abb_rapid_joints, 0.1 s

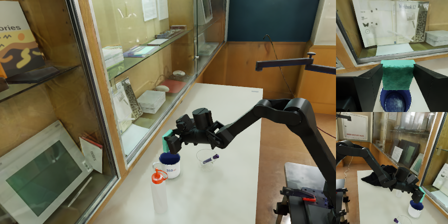R joints -20 127 74 36 -5 -1, 576 -187 213, 93 -23 -29, -24 -97 -1, 49. Camera 306 507 738, 32 -81 -49, -94 -33 -6
MoveAbsJ [-19.5,127.4,74.5,36.4,-5.5,-1.1], vmax, fine, tool0;
g_MoveTo 48.8;

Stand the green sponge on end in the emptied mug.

MoveAbsJ [-19.5,129.7,74.0,38.8,-5.3,-1.6], vmax, fine, tool0;
g_MoveTo 45.6;
